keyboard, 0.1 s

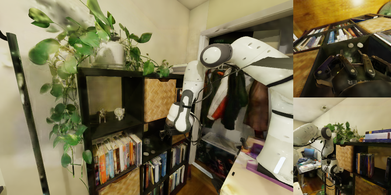R 161 492 748, -18 95 24, -92 -8 -38, 49. Camera -46, 0 19 98, 100 -2 0

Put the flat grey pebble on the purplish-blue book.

> a5 f13 i1 l1 x1
